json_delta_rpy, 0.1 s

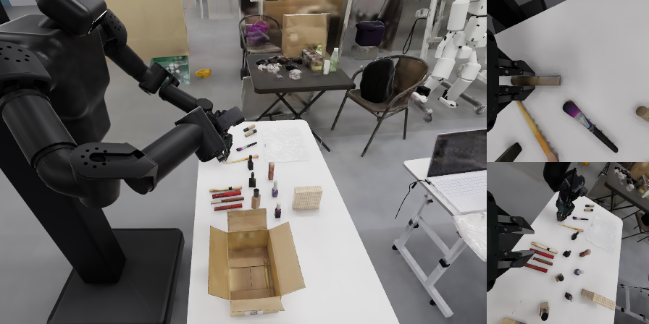R 412 -28 252, 18 47 -86, 51 -80 -32, 33. L 403 255 13, 0 0 -100, 96 -30 0, 18. Camera 492 -793 860, 0 77 -64, 100 -1 0

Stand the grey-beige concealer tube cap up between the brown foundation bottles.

{"right": {"position": {"x": 0.3, "y": 1.3, "z": 0.7}, "rotation": {"roll": 0.0, "pitch": 0.0, "yaw": 0.2}, "grip": 0.32}, "left": {"position": {"x": -0.8, "y": -0.6, "z": 4.9}, "rotation": {"roll": -0.1, "pitch": 0.1, "yaw": -0.2}, "grip": 0.00}}
